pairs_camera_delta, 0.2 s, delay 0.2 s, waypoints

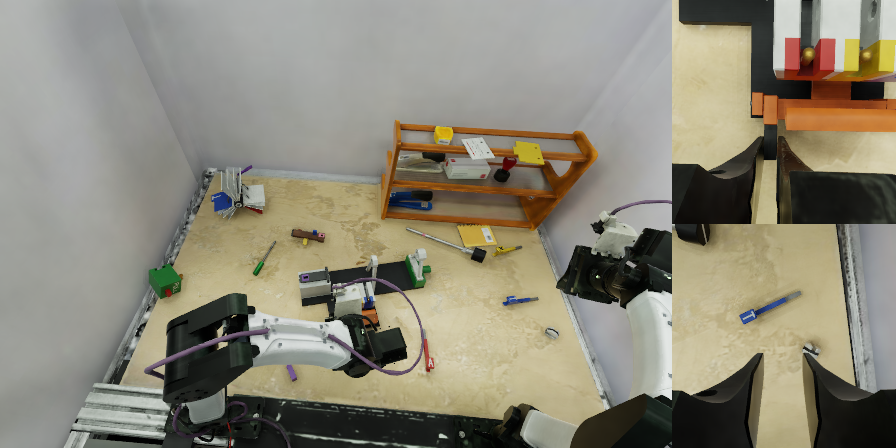R 511 130 708, 15 -4 99, 97 21 -14, 31. L 15 263 777, -14 -11 98, 99 -11 13, 9. Camera 819, 2 -62 -79

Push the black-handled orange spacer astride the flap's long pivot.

R: position x=+0 y=-1 z=+0 rotation rx=-0.1 ry=-0.5 rz=+0.0 grip=+1 | L: position x=-1 y=-7 z=+4 rotation rx=+0.1 ry=+0.3 rz=-0.5 grip=-9
